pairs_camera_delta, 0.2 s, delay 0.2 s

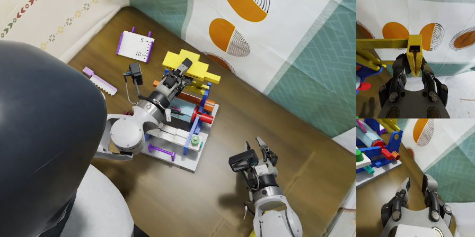R 213 67 989, -13 -83 54, 85 -37 -36, 31. L 23 -139 924, 58 -76 29, 1 -35 -94, 22. Camera 1105, 0 -33 -94

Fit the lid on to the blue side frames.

R: position x=+0 y=+0 z=+0 rotation rx=+0.0 ry=+0.0 rz=+0.1 grip=+1 | L: position x=+2 y=-3 z=+1 rotation rx=-1.3 ry=-0.8 rz=+0.1 grip=-22
